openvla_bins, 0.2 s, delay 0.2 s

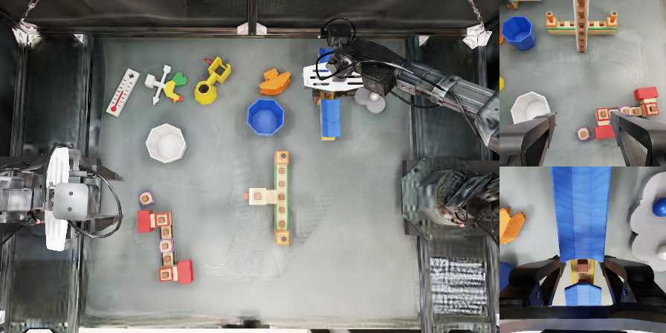R 192 -180 839, -1 10 100, 100 0 1, 42. L -230 54 590, 57 8 81, 0 100 -9, 55. Camera 864, 1 -10 -100

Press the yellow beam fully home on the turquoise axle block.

125 123 114 130 124 128 75 128 128 128 128 128 128 231
